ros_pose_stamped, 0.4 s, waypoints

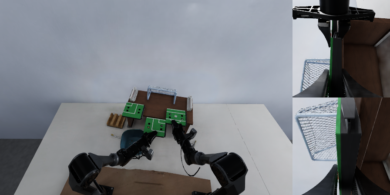R 381 -115 226, 95 32 -3, -3 -1 -100, 14. L 297 -1 225, 68 -73 -1, -1 0 -100, 14. Camera -93 33 987, 66 4 -75, 7 -100 1
right_pose: {position: {x: 0.3808, y: -0.1155, z: 0.2255}, orientation: {x: -0.584, y: 0.418, z: -0.404, w: 0.566}}
right_gripper: {position: 0.0140}
left_pose: {position: {x: 0.2968, y: -0.0012, z: 0.2249}, orientation: {x: -0.260, y: 0.660, z: -0.657, w: 0.255}}
left_gripper: {position: 0.0140}

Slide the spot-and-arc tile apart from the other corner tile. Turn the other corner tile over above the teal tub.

right_pose: {position: {x: 0.3810, y: -0.1187, z: 0.2236}, orientation: {x: -0.582, y: 0.427, z: -0.406, w: 0.561}}
right_gripper: {position: 0.0000}
left_pose: {position: {x: 0.2742, y: 0.0021, z: 0.2260}, orientation: {x: -0.255, y: 0.660, z: -0.658, w: 0.258}}
left_gripper: {position: 0.0000}
